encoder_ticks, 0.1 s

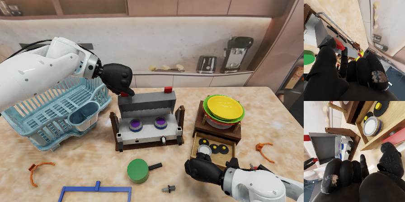R joints -83 -21 36 -113 -129 0 -7, 372 -185 81, 59 -19 -79, -31 -95 0, 61, tips -24 -116 191, -19 -184 191, -10 -140 106, 3 -137 95, 18 -130 87. L joints 13 -51 -11 -66 103 -44 50, 559 107 265, 15 2 -99, 13 -99 0, 27, tips -4 134 182, -3 174 179, -15 141 92, 4 140 85, 17 139 82. Camera 92 -13 692, 70 2 -71, 2 -100 -1
1102,1806,2461,765,584,2044,1973,61,-24,-116,191,-19,-184,191,-10,-140,106,3,-137,95,18,-130,87,2195,1462,1924,1293,3216,1544,2612,27,-4,134,182,-3,174,179,-15,141,92,4,140,85,17,139,82

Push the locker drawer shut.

1104,1807,2462,765,586,2046,1972,60,-24,-116,191,-18,-184,191,-10,-140,106,3,-137,95,18,-130,87,2195,1462,1924,1293,3216,1544,2612,0,-4,135,182,-4,174,179,-15,141,92,4,140,85,17,139,81
